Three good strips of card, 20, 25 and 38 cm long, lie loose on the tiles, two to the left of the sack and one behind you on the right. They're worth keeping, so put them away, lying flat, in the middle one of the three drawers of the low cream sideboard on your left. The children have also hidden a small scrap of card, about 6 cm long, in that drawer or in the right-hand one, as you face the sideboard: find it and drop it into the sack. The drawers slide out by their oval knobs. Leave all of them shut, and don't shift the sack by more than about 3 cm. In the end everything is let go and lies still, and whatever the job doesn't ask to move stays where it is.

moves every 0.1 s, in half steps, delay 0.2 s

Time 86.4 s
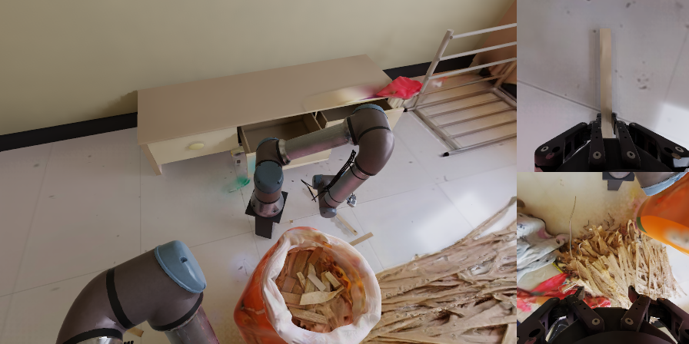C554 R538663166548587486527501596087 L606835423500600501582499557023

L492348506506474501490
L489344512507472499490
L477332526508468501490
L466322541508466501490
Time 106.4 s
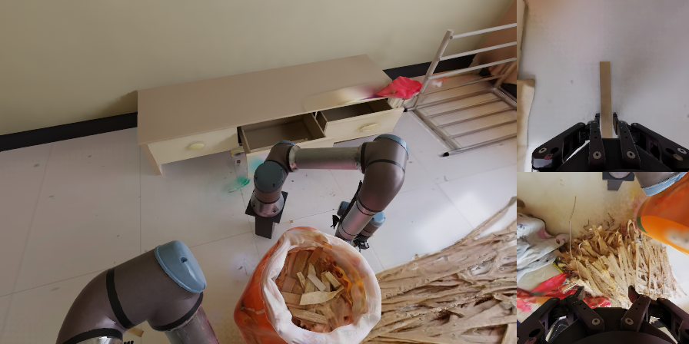C554 R538663166548587486527501596087 L628841374499600500461500592029

L504506502
L501504502
L501504502
hold
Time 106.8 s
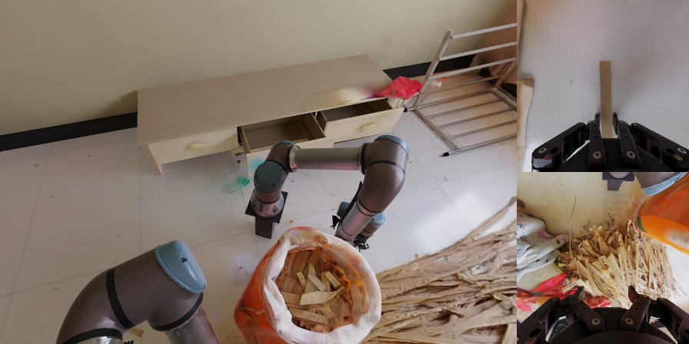C554 R538663166548587486527501596087 L628842374499600500461500592029

hold
L503502500
L503502500
hold
hold
hold
hold
L498498501
L498494501
L498496501
L498498501
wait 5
L500496500
L500494500
L502496499
L502500499
hold
hold
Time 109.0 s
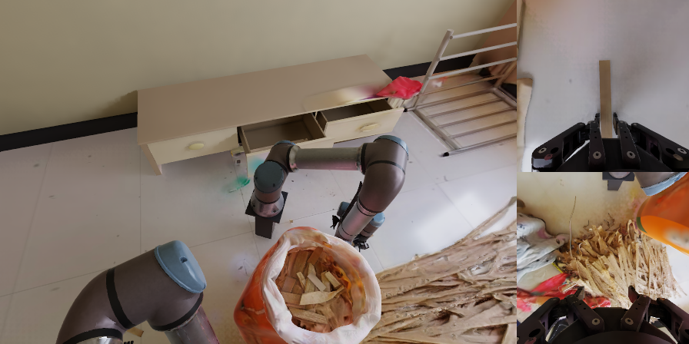C554 R538663166548587486527501596087 L628842375499600500461500592029

hold
hold
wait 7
L500500500500500500471
L500500500500500500471
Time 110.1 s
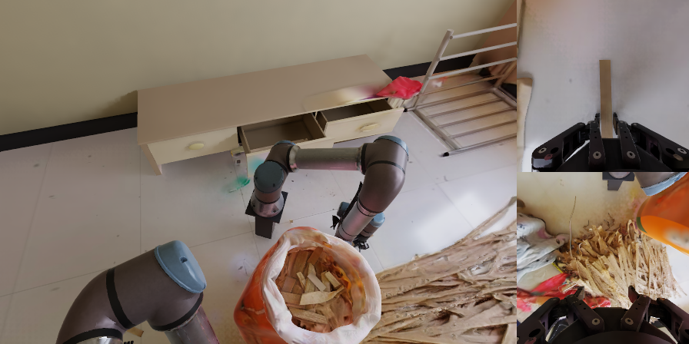C554 R538663166548587486527501596087 L628843375500600500461500592029

L500500500500500500471
hold
L500500500500500500477
L500500500500500500477
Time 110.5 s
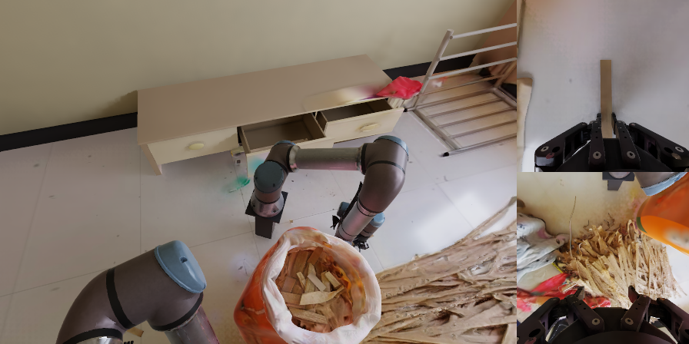C554 R538663166548587486527501596087 L628843375500600500461500592023

L500500500500500500477
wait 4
L498484504
L496468508
L481430534
L469396557502502499490
L451378586
L439370606503504500490
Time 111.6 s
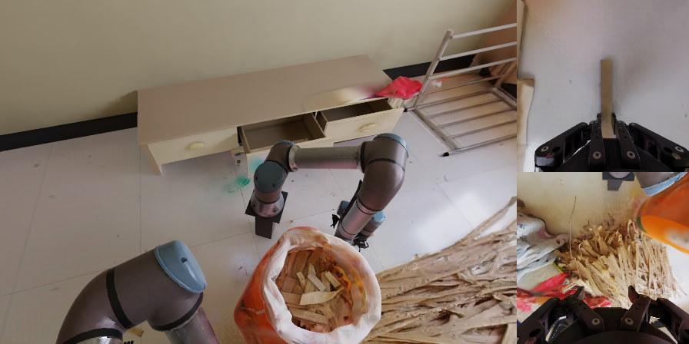C554 R538663166548587486527501596087 L627839376499600500461500592023

L451398589
L445402597
L441402602503502500490
L434394616503504500490
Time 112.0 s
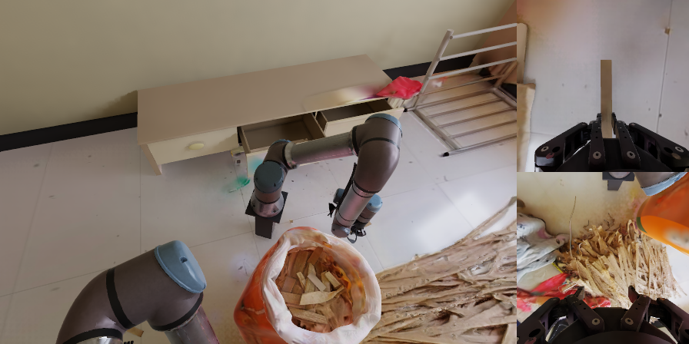C554 R538663166548587486527501596087 L621825387499600501463499593023

L428386626
L444410600
L441408602503504500490
L439404606
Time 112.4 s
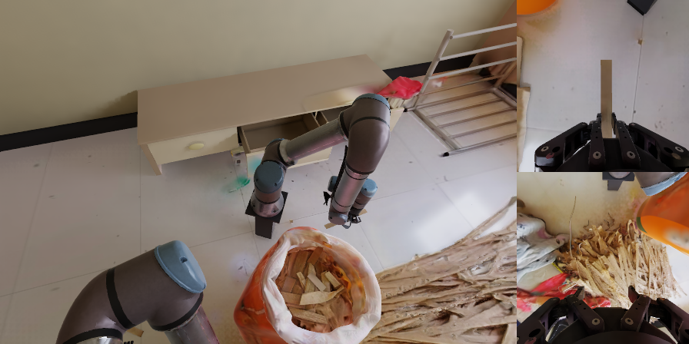C554 R538663166548587486527501596087 L615815398499600502464498593023

L433396617
L426386628503504500490
L440412601
L440408603
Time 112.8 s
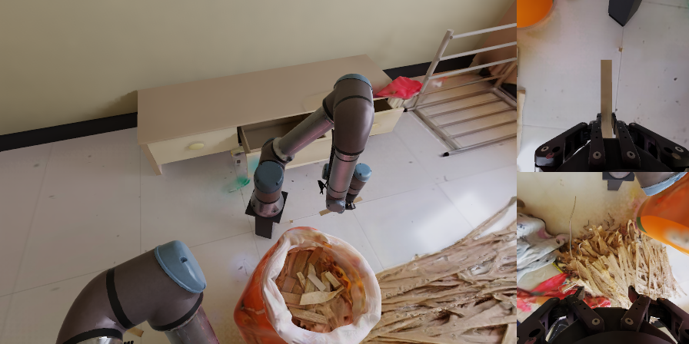C554 R538663166548587486527501596087 L608804410499600503465497594023

L437406606503504500490
L431396618
L426386628504504502490
L440412601
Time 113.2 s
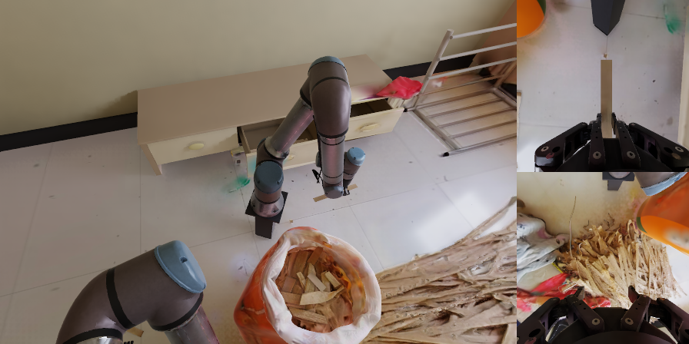C554 R538663166548587486527501596087 L600791425499600504466496594023

L439408602
L437406606503504500490
L433396617
L426386628504504499490
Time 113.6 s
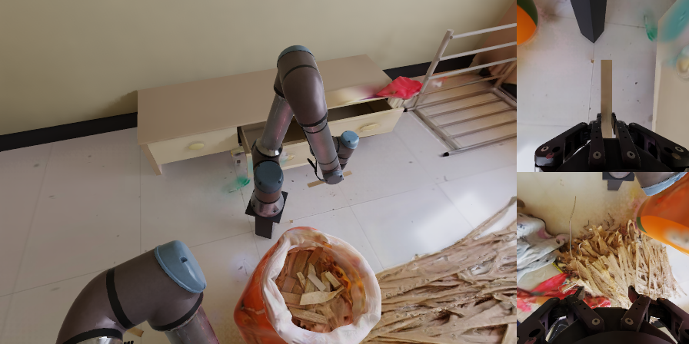C554 R538663166548587486527501596087 L592779439498600505468495594023

L443410601
L440406603
L438404607503504500490
L433394617
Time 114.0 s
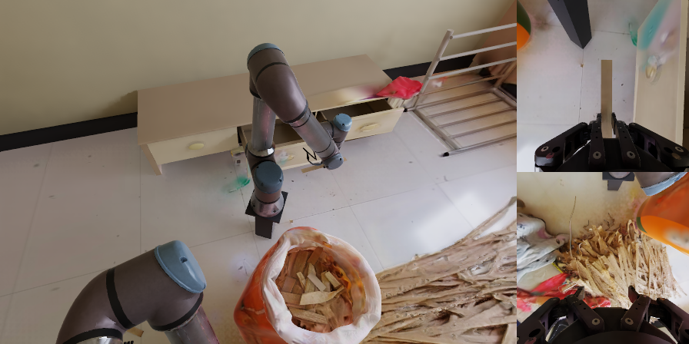C554 R538663166548587486527501596087 L585768451498600506469494595023

L426386628504504502490
L442408599
L439406602
L437404606503504500490
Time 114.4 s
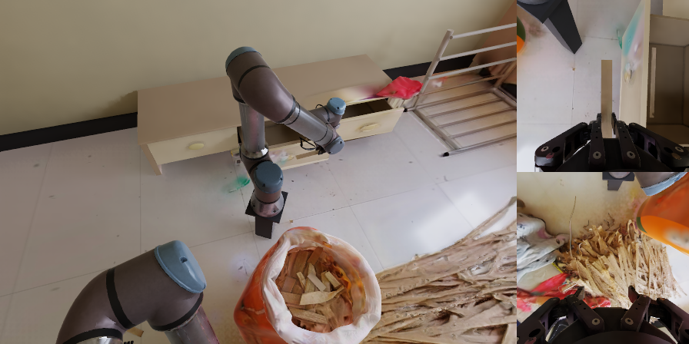C554 R538663166548587486527501596087 L577755466498600507470492595023

L431394618
L426384628503504500490
L440408601
L444414592
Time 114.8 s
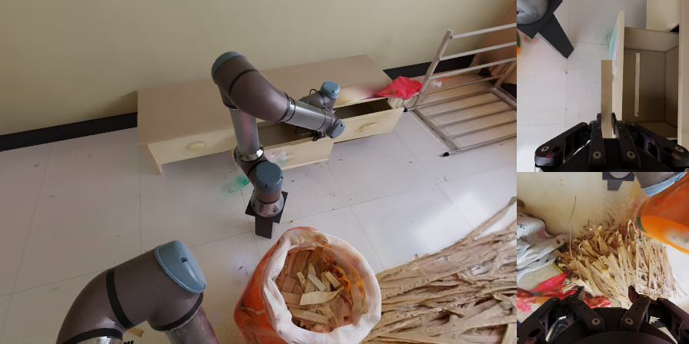C554 R538663166548587486527501596087 L569744478498600508472491596023

L447420587503504500490
L461440566
L473458546
L483476527
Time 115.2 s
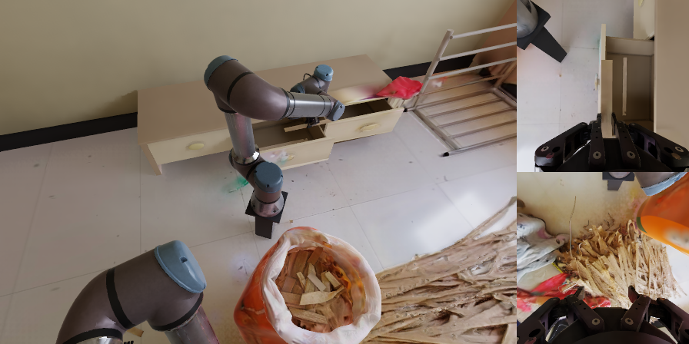C554 R538663166548587486527501596087 L562733490498600509473490596023

L490488513
L495494507
L498496504
hold
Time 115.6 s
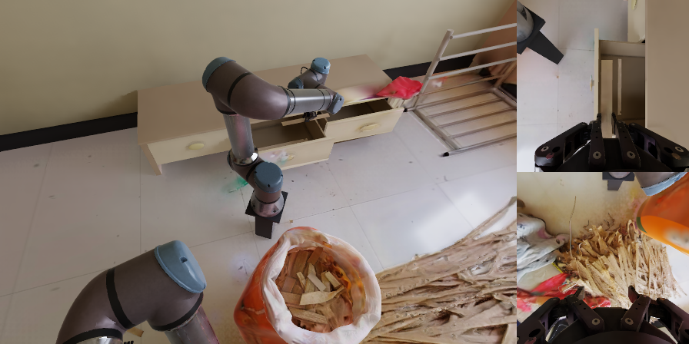C554 R538663166548587486527501596087 L560730494498599510474490596023

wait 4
L501506502
L503522513
L506548529503500500490
L505578547
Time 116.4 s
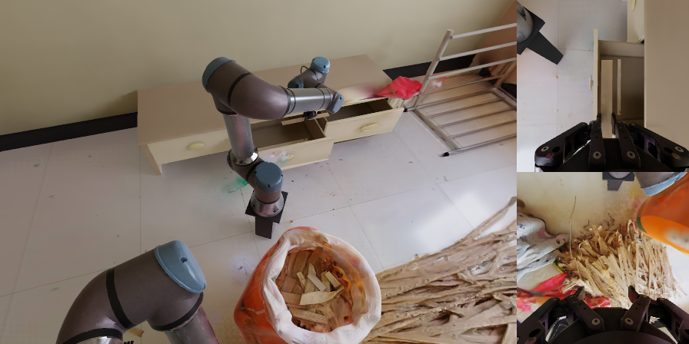C554 R538663166548587486527501596087 L560729495498599510474490596023

L503612564504500502490
L496642578506500501490
L488670587506500501490
L474692588507500502490
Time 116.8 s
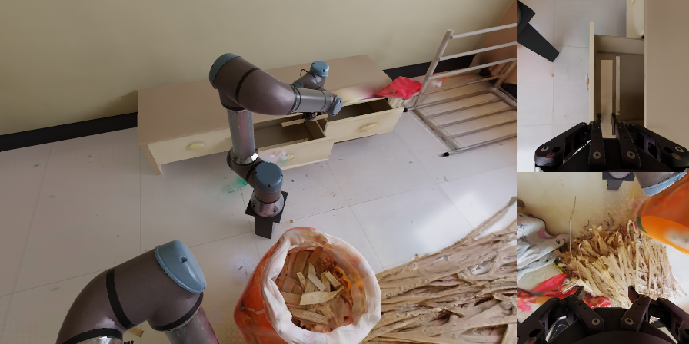C554 R538663166548587486527501596087 L561737500497599511474489596023

L460710584507500502490
L444720577507500502490
L430724563507500502490
L417722547507500502490
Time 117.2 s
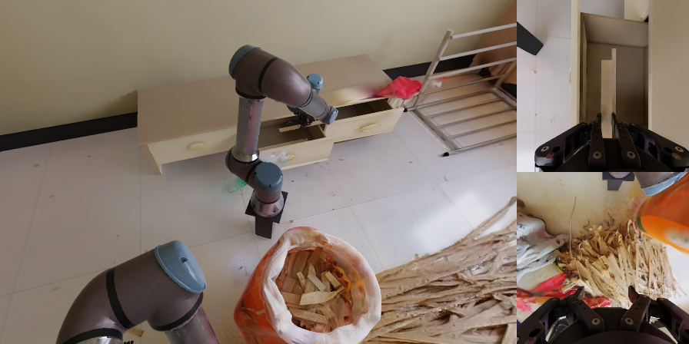C554 R538663166548587486527501596087 L559759511497599514474486596023

L407712532507500502490
L405696516508500504490
L406674505507500502490
L414648496505500503490
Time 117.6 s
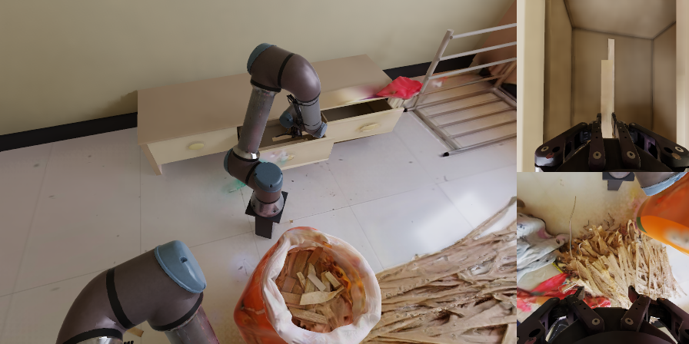C554 R538663166548587486527501596087 L550785518496599517474483595023

L426618491
L443586490
L462554492
L478532495
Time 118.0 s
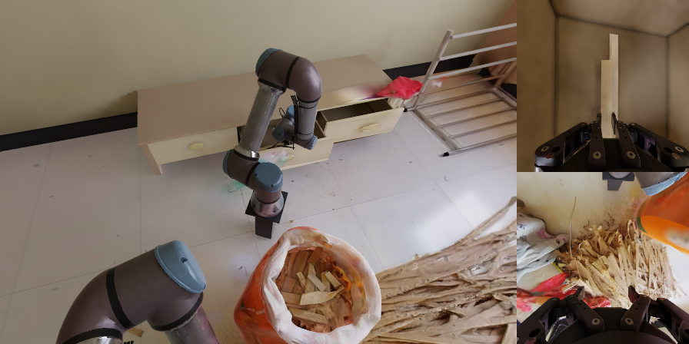C554 R538663166548587486527501596087 L540804518495598519474480595023

L489516496
L495508497
L496504498
L497502497
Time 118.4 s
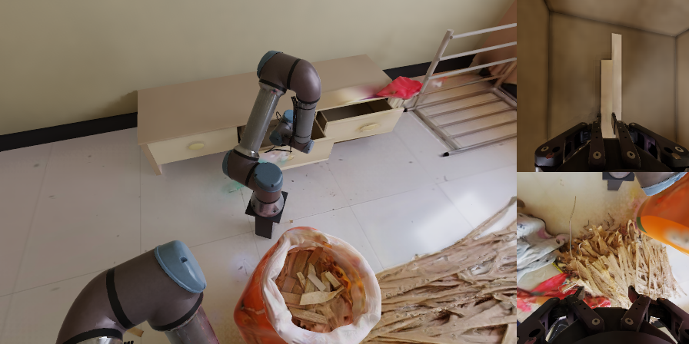C554 R538663166548587486527501596087 L536809518495598519474480595023

hold
hold
hold
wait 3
L501500502502500499514
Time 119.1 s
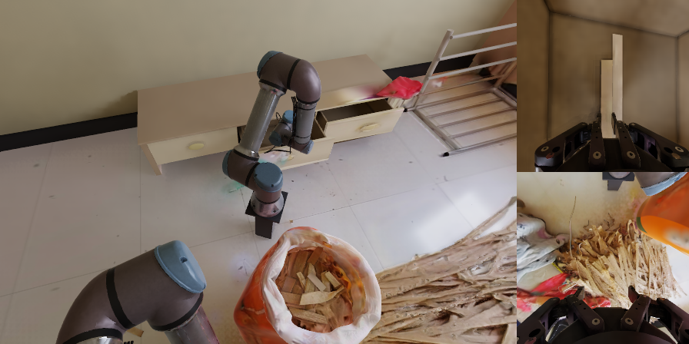C554 R538663166548587486527501596087 L536809517495598519475480595023

L501500502502500499507
L501500502502500499507
L500500500500500500507
L500500500500500500507
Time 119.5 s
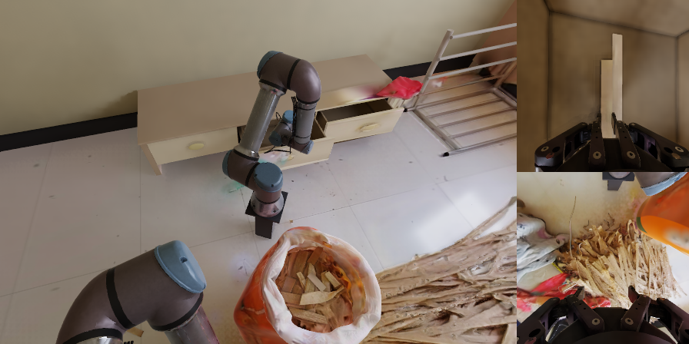C554 R538663166548587486527501596087 L536809517495598520474480594023

L500500500500500500495
hold
hold
hold
